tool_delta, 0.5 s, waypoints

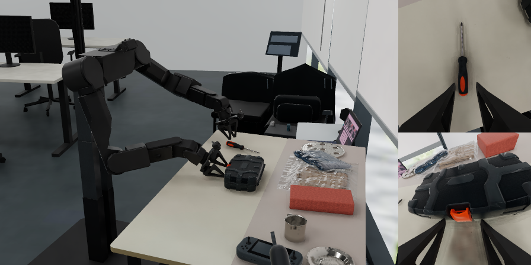R 105 782 1682, 85 52 -10, -26 26 -93, 66. L 160 754 2012, 32 91 -25, -61 0 -79, 40. Camera 813, 0 34 94, 100 0 0

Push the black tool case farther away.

R501493477500497500501 L503499498500501500501
